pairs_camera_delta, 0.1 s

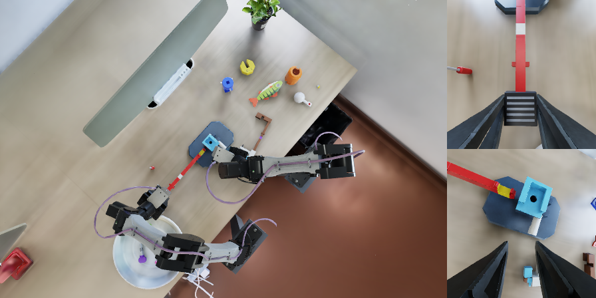R 14 28 1096, -41 -26 88, 38 -92 -9, 41. L -251 194 1107, 35 -31 89, 75 66 -6, 44. Camera 1176, 0 -10 -100

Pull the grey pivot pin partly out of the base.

R: position x=+3 y=-11 z=-11 rotation rx=-0.5 ry=-11.0 rz=+12.1 grip=+1 | L: position x=+0 y=+0 z=+1 rotation rx=-0.3 ry=-0.1 rz=+0.3 grip=-44
